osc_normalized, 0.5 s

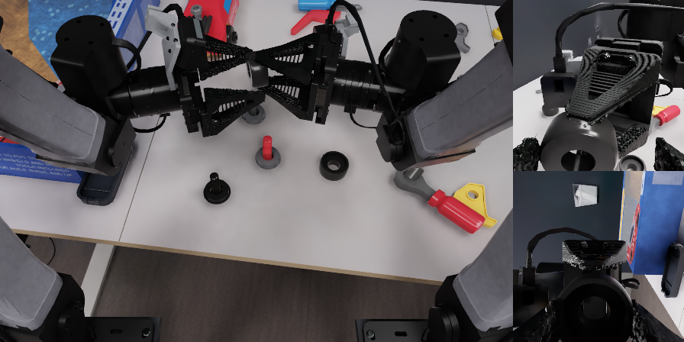R 306 -7 175, 21 98 0, 1 0 -100, 44. L 297 12 176, 22 -98 1, -98 -22 -2, 72. Camera -84 -3 555, 53 1 -85, 1 -100 -1

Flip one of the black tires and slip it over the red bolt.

[0.000, 0.000, 0.000, 0.000, 0.000, 0.000, 1.00, 0.003, 0.002, 0.003, 0.000, 0.000, 0.000, -0.56]
